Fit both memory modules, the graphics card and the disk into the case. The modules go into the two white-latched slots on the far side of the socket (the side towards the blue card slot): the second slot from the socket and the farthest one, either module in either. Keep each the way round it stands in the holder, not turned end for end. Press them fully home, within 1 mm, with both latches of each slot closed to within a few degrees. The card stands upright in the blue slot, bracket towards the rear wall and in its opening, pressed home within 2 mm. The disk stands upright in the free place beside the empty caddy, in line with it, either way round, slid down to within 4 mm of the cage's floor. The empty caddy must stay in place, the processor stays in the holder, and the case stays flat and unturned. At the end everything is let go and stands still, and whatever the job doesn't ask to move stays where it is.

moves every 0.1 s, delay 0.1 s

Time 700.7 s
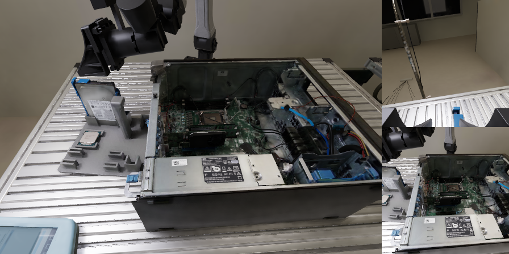C546 R438563355402517502504512599041

R493525510509503499500
R495523509508502499500
R497520507506501499500
R499521507507501498500
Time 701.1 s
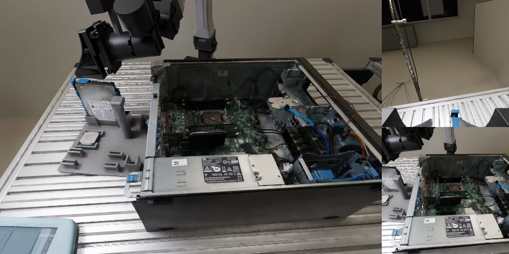C546 R436564356401516504506510599041

R499521507507501498500
R499521507506501498500
R499518506505501498500
R499510504503501499500
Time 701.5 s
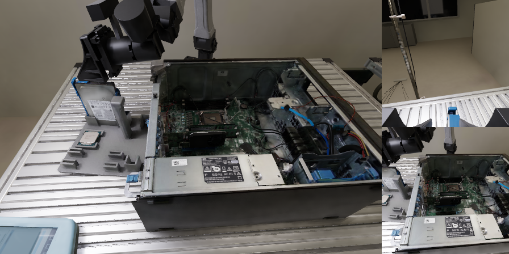C546 R436568357402517505506506600041

R500502501
R500500501
hold
hold
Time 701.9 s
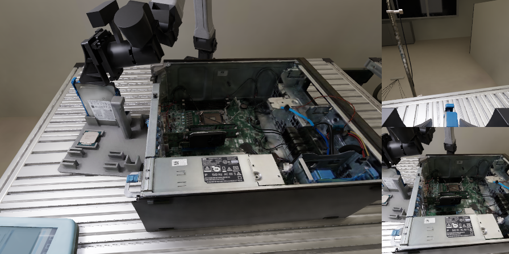C546 R435570358402517506507504600041

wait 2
R500502501
R500505503
R500508504
R500509504
R500510503
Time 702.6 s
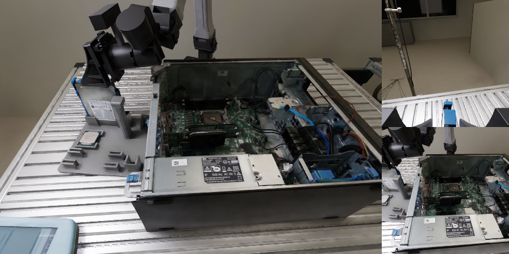C546 R436572359402517506507505600041

R500511501
R500512500
R499512500
R500510500
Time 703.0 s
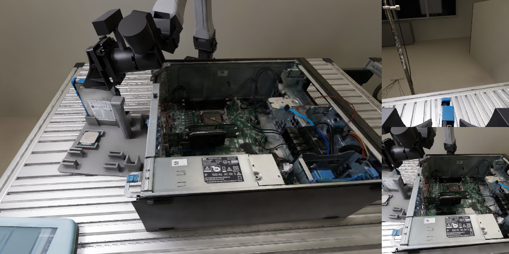C546 R436575360402517506507505600041

R500509500
R500509499
R499509499
R500507499
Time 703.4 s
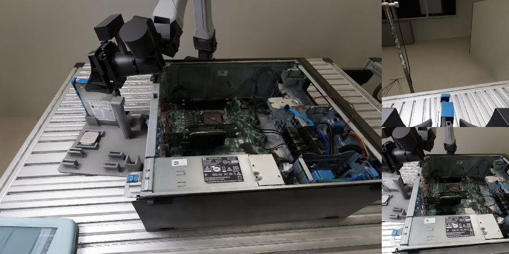C546 R436577360402517506507505600041

R500505499
R500502499
hold
R500502499
R500502499
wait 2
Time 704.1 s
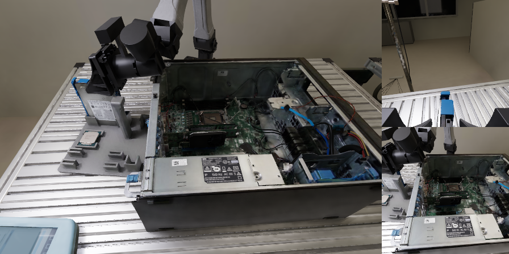C546 R436578360402517507507504600041

hold
hold
hold
R500500499500499500460
R500500499500499500460
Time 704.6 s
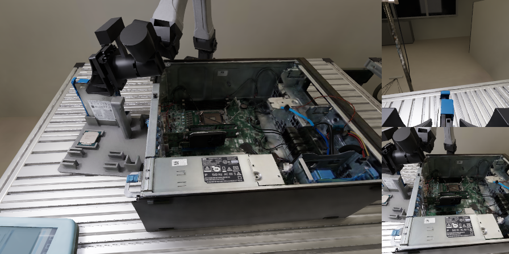C546 R435578360402517507507504600025

R500501500500499500475
R500501500501500500479
R500501500501500499479
R500501500501500499479
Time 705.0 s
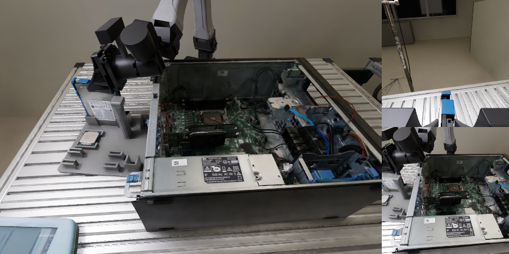C546 R435578359402516506507505600022

R500498500
R500497500
R500494500
R500492500
R500489500
R500486500
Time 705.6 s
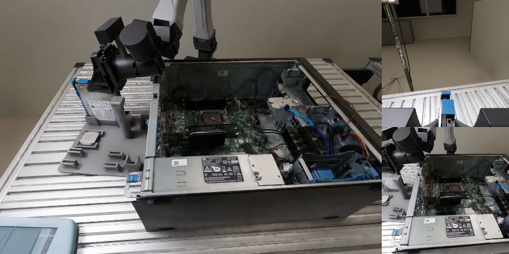C546 R435578359402517506507504600022

R500483500
R500480500
R500477501
R499474500
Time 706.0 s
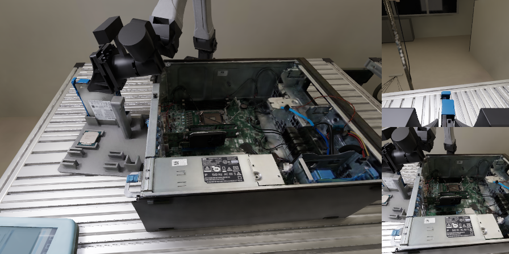C546 R436578359402519506507502600022

R499471500497500502490
R498468500496501503490
R498464500496501503490
R498460499495501504490
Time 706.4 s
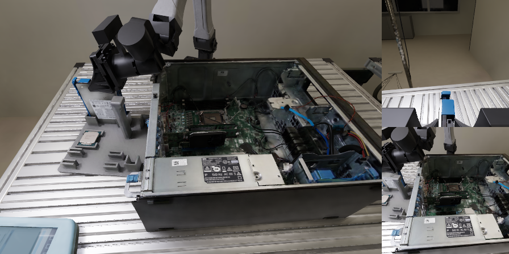C546 R436578360402520506506499600022

R498454500495502504490
R497449500494502505490
R497449500493502506490
R496449500491503507490
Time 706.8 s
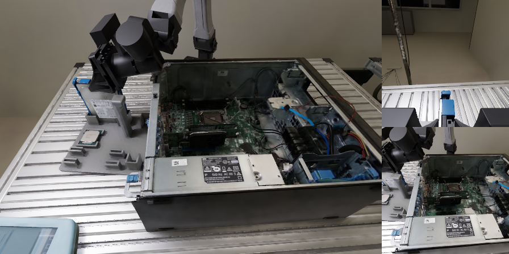C546 R436578359403522505504496600022

R496450500491503507490
R496449500491503507490
R496449501491503507490
R496449501491503507490
R496453501491503507490
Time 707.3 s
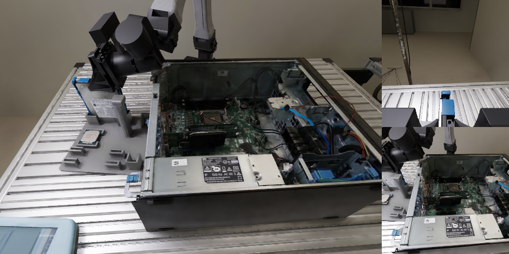C546 R436576359403522505504496600022

R497462501491504506490
R498478501494503504490
R500494500497502501490
R500505499
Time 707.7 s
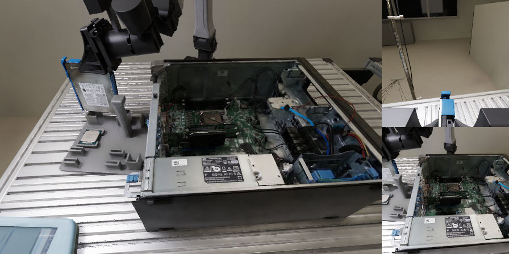C546 R435564360402517506507503600022

R500506498
R500505498
R500505498
R500505498
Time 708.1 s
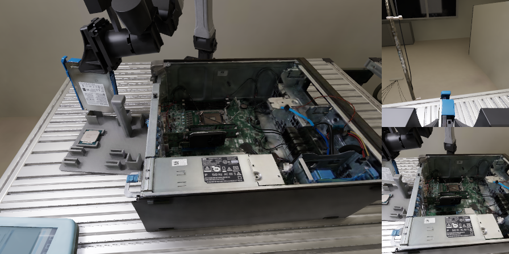C546 R435564360402517507507504600022

R500505498
R500505498
R500504498
R500504499
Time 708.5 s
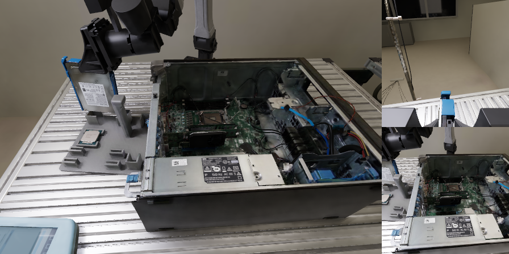C546 R435564360402517507507504600022

R500504499
R504495498502495500490
R508486498502491501490
R512478499503488502490
R516472503504487503490
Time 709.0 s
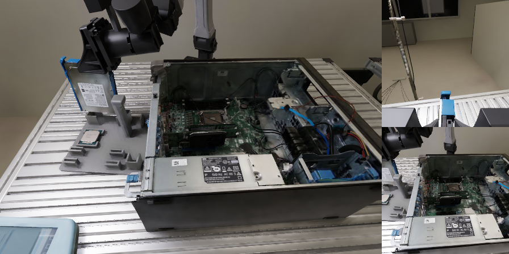C546 R435562358401517502503505600022

R520467505505485504490
R523466503505482504490
R526467500506479504490
R528468497506477505490
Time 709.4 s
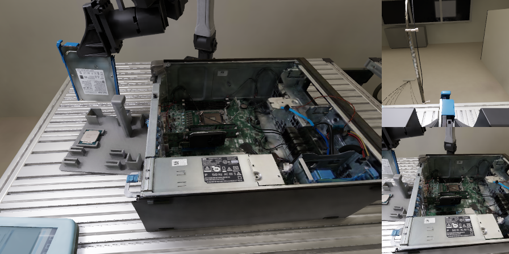C546 R439551360401513490490503599022

R529470492505476505490
R530473488505475505490
R530476484504475505490
R531479483504474505490
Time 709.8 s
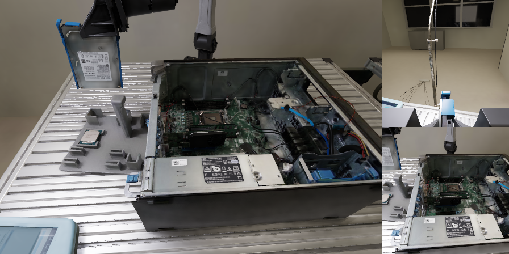C546 R445541358404509473473502596022

R533482481504474504490
R535483479503474504490
R536484477502474504490
R537482475500473504490
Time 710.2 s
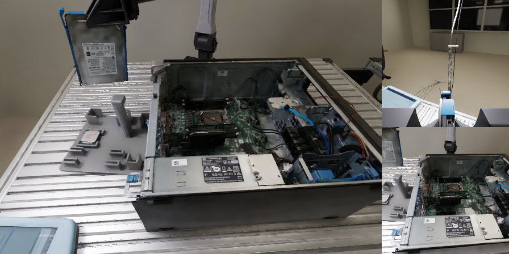C546 R451536353411507455454500589022

R539480476500473504490
R540477476499473504490
R542475476497473504490
R542471476496473504490
